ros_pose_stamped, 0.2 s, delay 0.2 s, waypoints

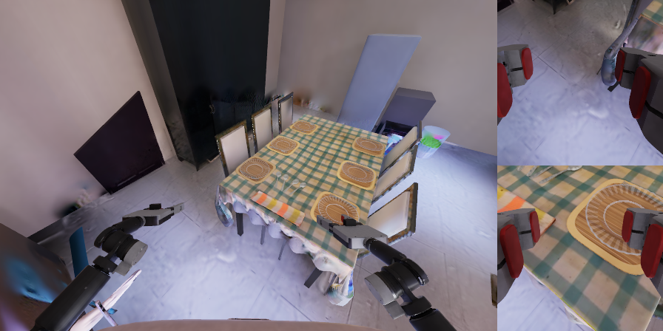R 545 -404 143, 76 2 -65, 2 -100 -1, 106. L 611 424 133, 74 2 -68, 3 -100 0, 106. Base. Camera 77 1 892, 76 1 -66, 1 -100 0
right_pose: {position: {x: 0.5447, y: -0.4044, z: 0.1434}, orientation: {x: -0.908, y: -0.006, z: -0.418, w: 0.006}}
right_gripper: {position: 0.1057}
left_pose: {position: {x: 0.6105, y: 0.4237, z: 0.1329}, orientation: {x: -0.916, y: -0.013, z: -0.401, w: 0.008}}
left_gripper: {position: 0.1060}
base: {forward: 0.0000, left: 0.0000, turn_left: 0.000}

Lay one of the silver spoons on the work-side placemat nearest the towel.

right_pose: {position: {x: 0.5449, y: -0.4042, z: 0.1438}, orientation: {x: -0.909, y: -0.007, z: -0.418, w: 0.006}}
right_gripper: {position: 0.1060}
left_pose: {position: {x: 0.6103, y: 0.4238, z: 0.1327}, orientation: {x: -0.916, y: -0.013, z: -0.401, w: 0.008}}
base: {forward: 0.0186, left: -0.0068, turn_left: 0.029}
